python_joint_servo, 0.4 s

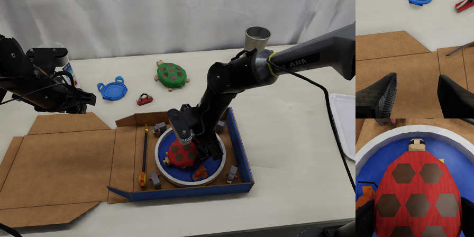R joints 37 114 -65 26 42 -91, 250 -14 52, -12 31 -94, 94 35 0, 81. L joints -4 82 -47 -6 35 8, 317 259 164, 40 -6 -92, -17 -99 -1, 44. Camera -49 37 548, 63 -4 -78, -9 -100 -2
right.servo_j([0.646, 1.993, -1.140, 0.457, 0.741, -1.594])
right.gripper.move(0.081)
left.servo_j([-0.075, 1.434, -0.826, -0.099, 0.619, 0.145])
left.gripper.move(0.044)

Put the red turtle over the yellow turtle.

right.servo_j([0.583, 1.977, -1.112, 0.463, 0.746, -1.652])
right.gripper.move(0.078)
